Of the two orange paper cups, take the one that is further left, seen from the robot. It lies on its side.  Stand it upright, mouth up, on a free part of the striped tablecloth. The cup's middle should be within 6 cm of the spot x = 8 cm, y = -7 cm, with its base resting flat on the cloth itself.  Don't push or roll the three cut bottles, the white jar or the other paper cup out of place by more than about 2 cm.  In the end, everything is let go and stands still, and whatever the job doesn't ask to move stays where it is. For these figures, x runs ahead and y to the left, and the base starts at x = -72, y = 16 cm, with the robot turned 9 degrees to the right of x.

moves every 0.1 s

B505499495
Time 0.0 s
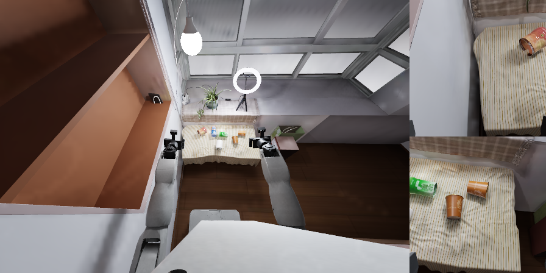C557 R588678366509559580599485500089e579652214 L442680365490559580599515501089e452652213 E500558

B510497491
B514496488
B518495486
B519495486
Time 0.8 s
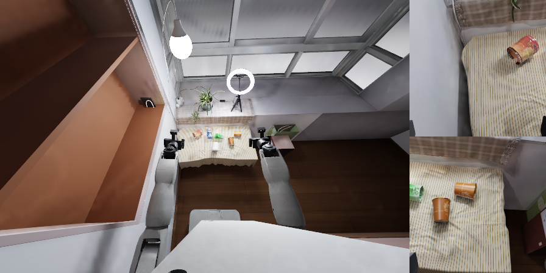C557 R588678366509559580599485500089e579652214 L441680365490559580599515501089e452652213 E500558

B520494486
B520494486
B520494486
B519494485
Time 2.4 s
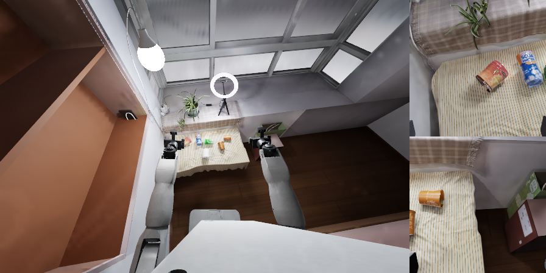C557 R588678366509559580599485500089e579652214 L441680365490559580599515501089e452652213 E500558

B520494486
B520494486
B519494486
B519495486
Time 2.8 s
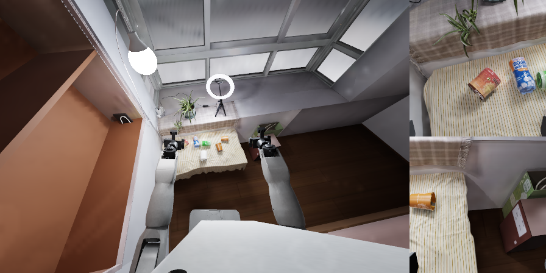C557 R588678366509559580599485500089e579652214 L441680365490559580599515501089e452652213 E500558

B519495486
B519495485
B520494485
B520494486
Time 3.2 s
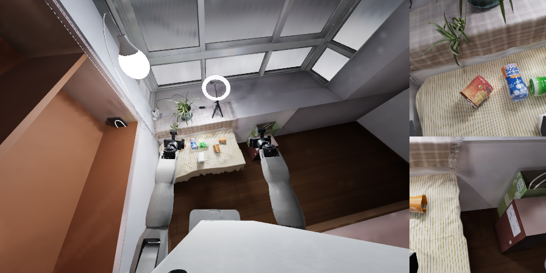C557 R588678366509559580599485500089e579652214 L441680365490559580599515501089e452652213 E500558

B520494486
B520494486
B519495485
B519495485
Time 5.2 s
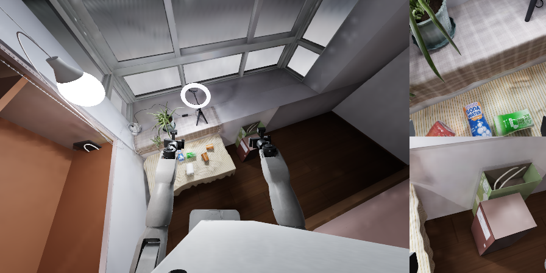C557 R588678366509559580599485500089e579652214 L441680365490559580599515501089e452652213 E500558

B520495485
B519495485
B519495486
B519495486
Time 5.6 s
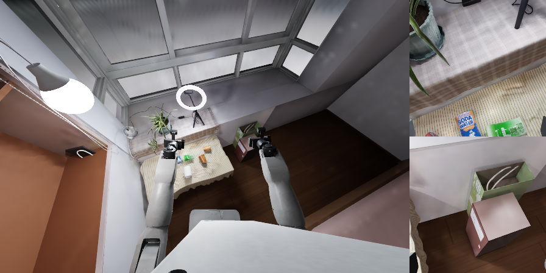C557 R588678366509559580599485500089e579652214 L441680365490559580599515501089e452652213 E500558

B520495486
B520495486
B520494486
B520494486
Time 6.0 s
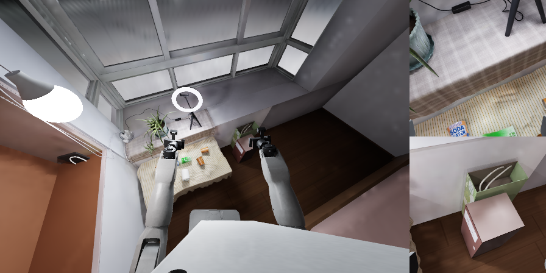C557 R588678366509559580599485500089e579652214 L441680365490559580599515501089e452652213 E500558

B520494486
B520495486
B520495486
B519495486
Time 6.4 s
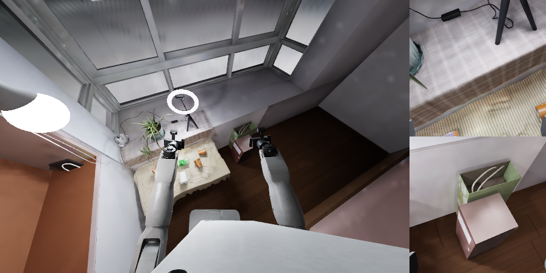C557 R588678366509559580599485500089e579652214 L441680365490559580599515501089e452652213 E500558

B519495486
B519495486
B520495486
B520495485
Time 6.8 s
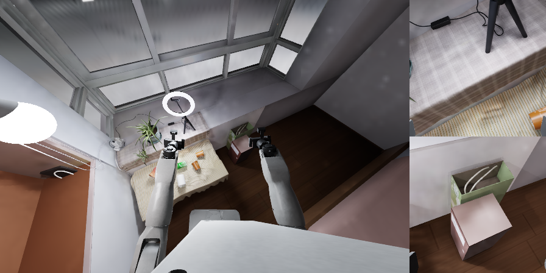C557 R588678366509559580599485500089e579652214 L441680365490559580599515501089e452652213 E500558

B520495485
B520495486
B520495486
B520495486
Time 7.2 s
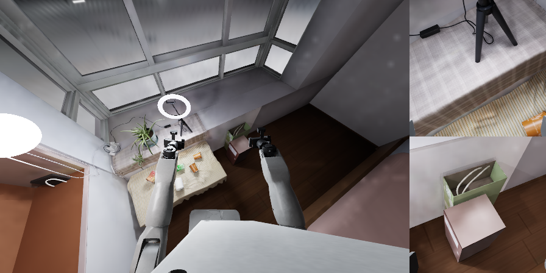C557 R588678366509559580599485500089e579652214 L441680365490559580599515501089e452652213 E500558

B520495486
B519495485
B519495485
B519495486
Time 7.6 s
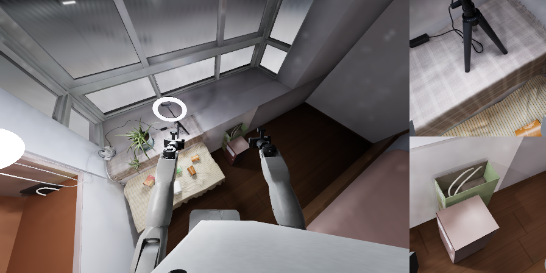C557 R588678366509559580599485500089e579652214 L441680365490559580599515501089e452652213 E500558

B519495486
B520495486
B520495486
B520495485
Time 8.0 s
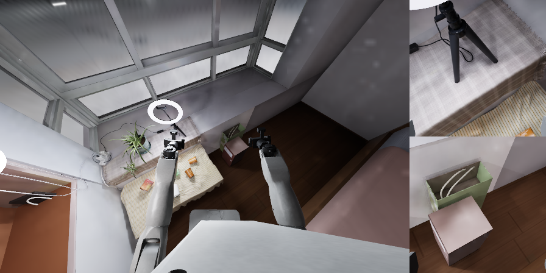C557 R588678366509559580599485500089e579652214 L441680365490559580599515501089e452652213 E500558

B520495486
B520495486
B520495486
B520495486
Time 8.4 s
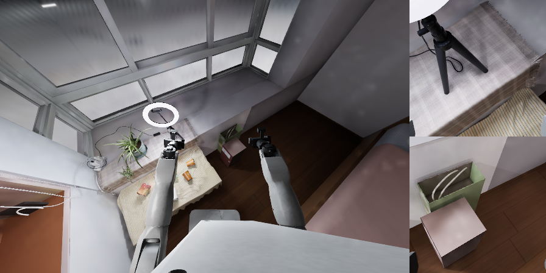C557 R588678366509559580599485500089e579652214 L441680365490559580599515501089e452652213 E500558

B520495485
B520495485
B519495485
B519495486
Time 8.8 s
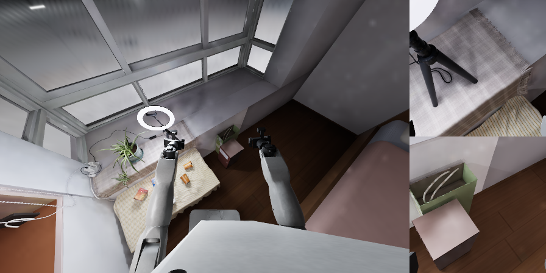C557 R588678366509559580599485500089e579652214 L441680365490559580599515501089e452652213 E500558

B519495486
B520495486
B520495486
B520495486
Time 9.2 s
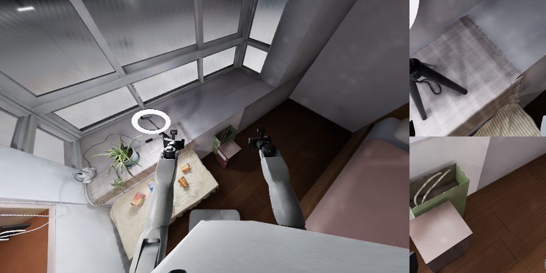C557 R588678366509559580599485500089e579652214 L441680365490559580599515501089e452652213 E500558

B520495486
B520495486
B520495486
B520495486
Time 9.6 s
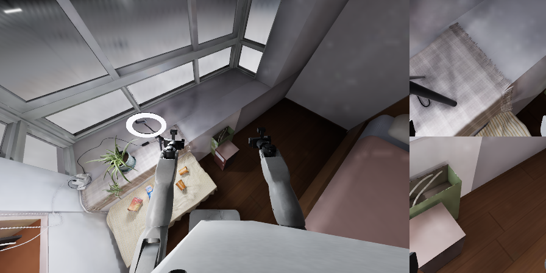C557 R588678366509559580599485500089e579652214 L441680365490559580599515501089e452652213 E500558

B519495486
B519495486
B515497490
B510498494
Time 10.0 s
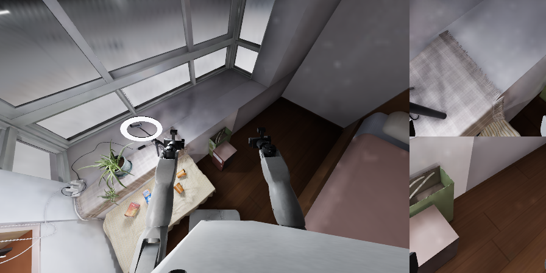C557 R588678366509559580599485500089e579652214 L441680365490559580599515501089e452652212 E500558

B506499497
hold
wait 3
L499503500e500500501
L498511500498498498500e499500503
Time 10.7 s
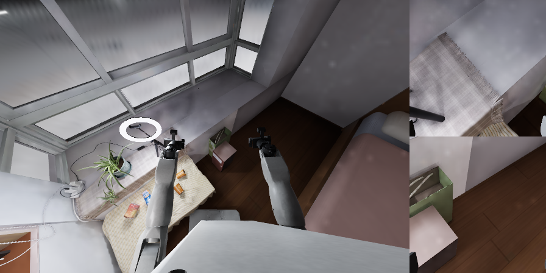C557 R588678366509559580599485500089e579652214 L441680365490559580599515501089e452652213 E500558

L496522501495497497500e499500507
L492534500493495495500e498500511
L489542500491493494500e497500514
L488551497488492493500e496499516
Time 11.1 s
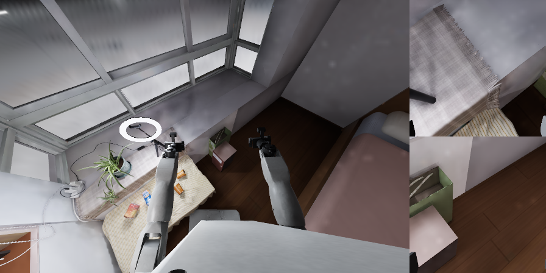C557 R588678366509559580599485500089e579652214 L439695364489568572599507508089e452652217 E500558

L486558495486491493500e495499519
L485562491485489492500e495498521
L485566486484488492500e495498522
L484567480482488492500e494497523
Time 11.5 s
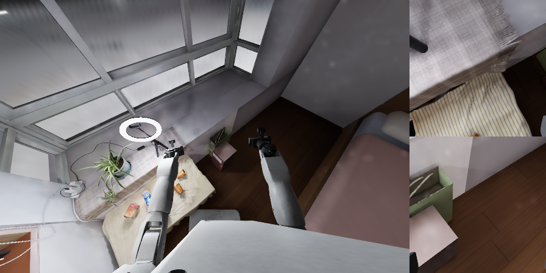C557 R588678366509559580599485500089e579652214 L434720359488584554597499523089e450651224 E500558

L485568474480487491500e494496525
L485564469480486491500e494496526
L486560465479486492500e494495526
L488556460478487493500e494494526
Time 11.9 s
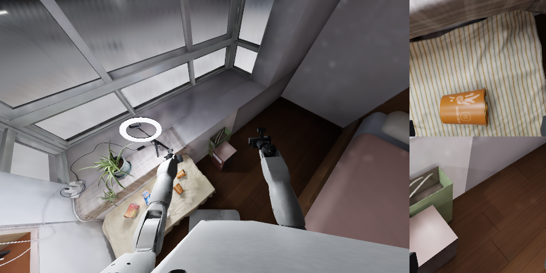C557 R588678366509559580599485500089e579652214 L429747345492597525590496543089e448649233 E500558

L490551457479487492500e494494526
L492543456480487492500e494493524
L493537454480487493500e494493524
L494530455480488494500e494492523
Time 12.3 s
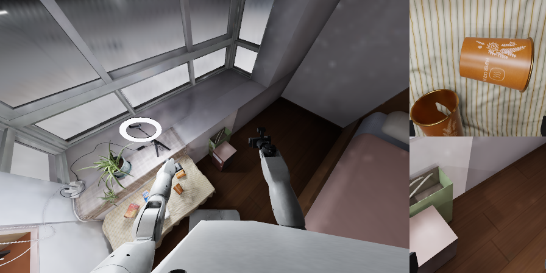C557 R588678366509559580599485500089e579652214 L428764325502600495581501559089e447647242 E500558

L497523458482489494500e495492522
L499517463484490494500e495493520
L500513466486491495500e496493517
L498508470488493496500e496494515
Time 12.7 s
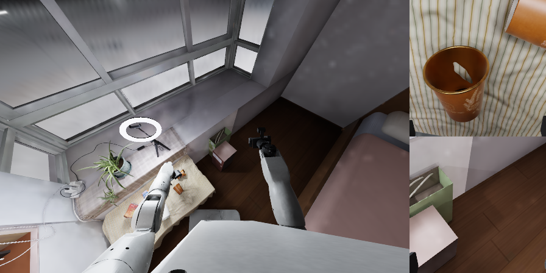C557 R588678366509559580599485500089e579652214 L428771310512596474573509568089e445644249 E500558

L499505476490494497500e497495512
L500503483493495497500e497496510
L499501491496497498500e498497507
L498500497e498498504
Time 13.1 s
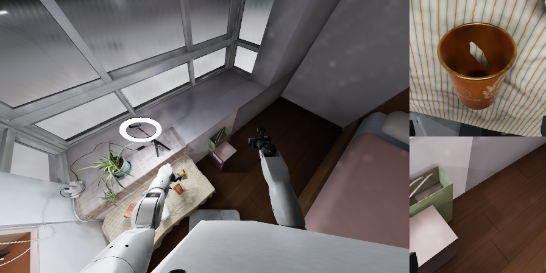C557 R588678366509559580599485500089e579652214 L429773303517593467569513571089e445643252 E500558

L498499501
L497499501
L498500501
hold
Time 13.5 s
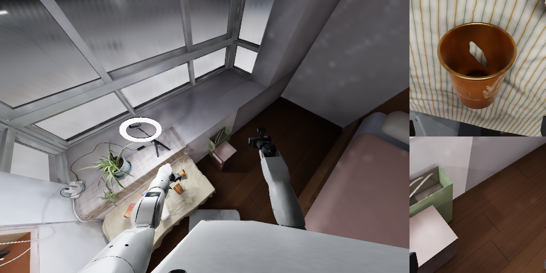C557 R588678366509559580599485500089e579652214 L429773303517593466569513571089e444643252 E500558

L498499501
L498499501
hold
L498503498501500497500
L497505497501500494500
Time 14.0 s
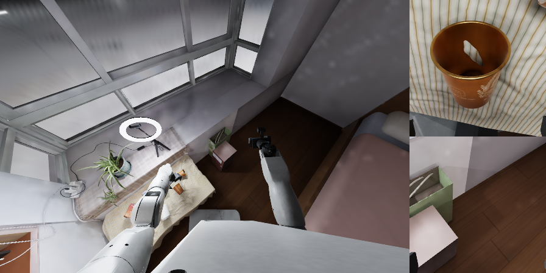C557 R588678366509559580599485500089e579652214 L430774303521592468569509572089e444643253 E500558

L494504496500500494500
L491502498500501497500
L492499503
L493499503
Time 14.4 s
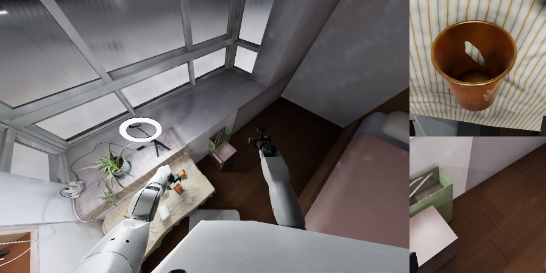C557 R588678366509559580599485500089e579652214 L429775302524591468571506571089e442640259 E500558

L497505499500499497500e505490527
L499509497500500495500
L499516497500501495500
R500504500 L504522501501500493500e502510528
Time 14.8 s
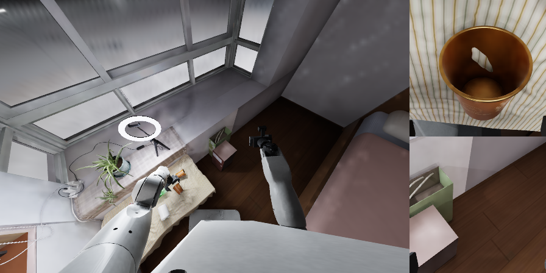C557 R588673366509560580599485500089e579651214 L427774301529590469571502570089e444633270 E500558

R500506501 L505518501500500496500e497511520
R501506501 L505521499e497518506
R501503501 L502522492e501519502
R501502501 L503522493
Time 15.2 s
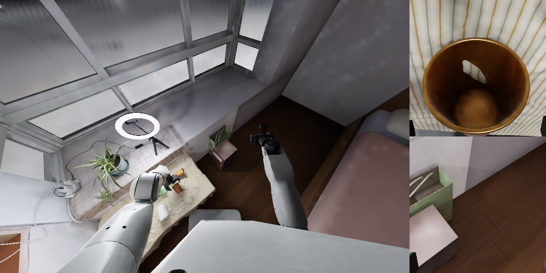C557 R588668366509560580599485500089e579652215 L429774301532589469570499571089e442631274 E500558

R501503501e502513502 L503516497e500517495
R501502501 L501515497e502515498
R501502501 L502513497
L503512498
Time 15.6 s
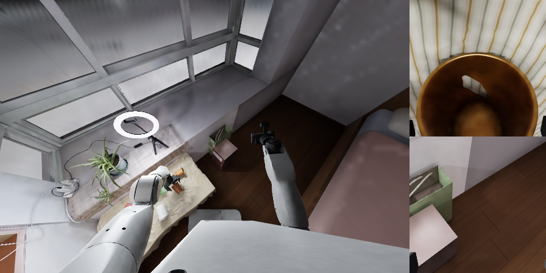C557 R588665366509560580599485500089e580652215 L429775301531590469571500571089e442632272 E500558

L503511497
L503511496
L503511496
L502509498
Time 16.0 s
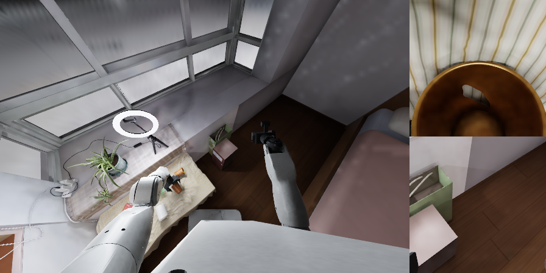C557 R588663366509560580599485500089e580652216 L429775299532590469570500571089e442633271 E500558

L503508499e499507498
L503505499500500500495
L502504498500500499495
L502504496499501500492
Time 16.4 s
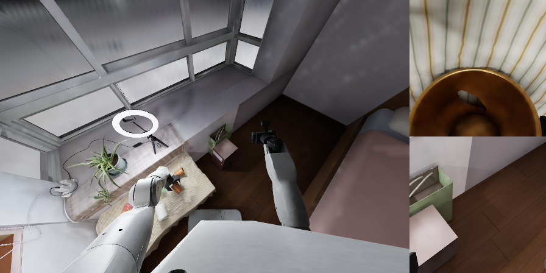C557 R588662366509560580599485500089e580652216 L429775301532590470570499571083e441633270 E500558

L503503498499500500492
L502503497499500500492
L502503498500500499492
R500502500 L501503498500501499492
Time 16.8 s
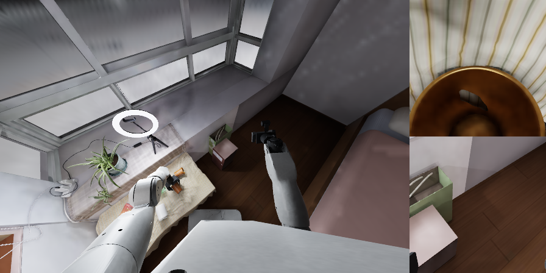C557 R588662366509560580599485500089e580652216 L429775300532590470570499571071e441633270 E500558

L501503499499500500492
L501502499499500500492
L502503498499500500495
L502503499500500499495
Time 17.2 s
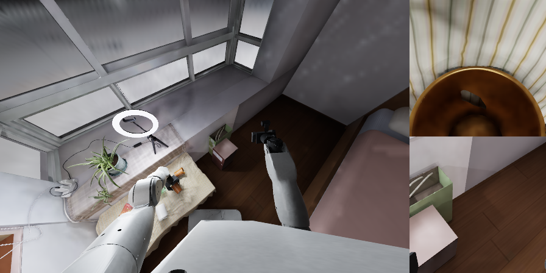C557 R588662366509560580599485500089e580652216 L429775300532590469570500571070e441633270 E500558

L502503499500500499506
R500502499 L502503498
R500502499 L502503500
R500502500 L501503499
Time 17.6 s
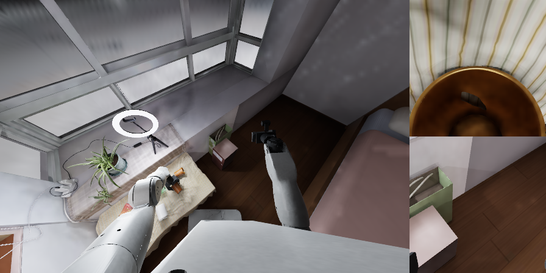C557 R588662366509559580599485500089e580652216 L429775300532590470570499571070e441633270 E500558

R500503500 L502503498
R500503499 L502503498
R500503500 L502503499
R500503500 L502503499
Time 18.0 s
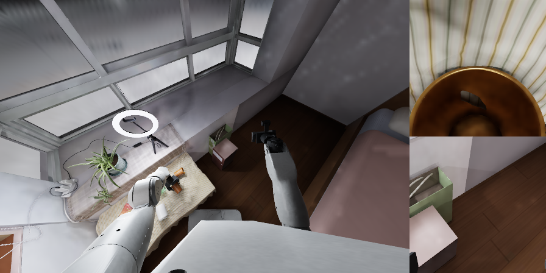C557 R588662366509559580599485500089e580652216 L429775300532590470570499572070e441633270 E500558

R500503500 L502503498
R500503500 L502503498
R500503499 L502503498
R500503500 L502503498
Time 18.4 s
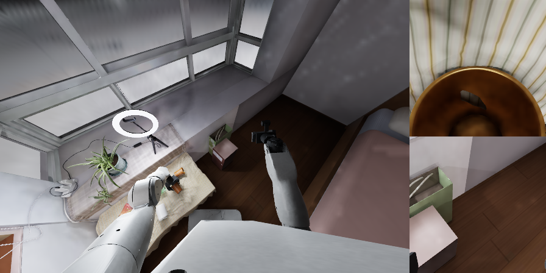C557 R588662366509559580599485500089e580652216 L429775300532590470570499571070e441633270 E500558

R500503500 L502503499
R500503499 L500502499e501503499
R500502500 L496502500500500501500e500503498
R500503500 L489501506501499502500e497504496
